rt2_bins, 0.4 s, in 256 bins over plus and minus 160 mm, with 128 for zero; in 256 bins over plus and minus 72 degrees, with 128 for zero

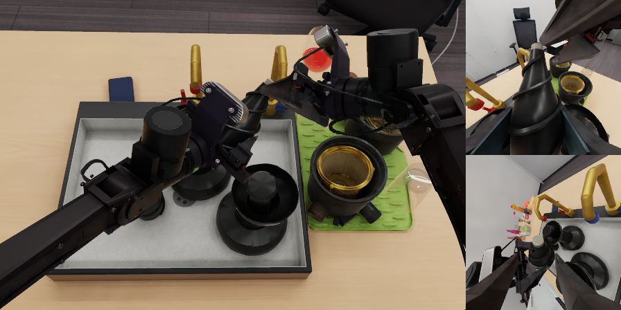R 404 -83 327, 38 80 -47, 22 -57 -79, 57. L 386 -20 269, 67 -65 -37, -71 -70 -5, 65. Camera -5 8 853, 50 -3 -87, -1 -100 3

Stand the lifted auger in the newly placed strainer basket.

0 136 144 118 128 127 128 85 128 128 128 128 128 128 184
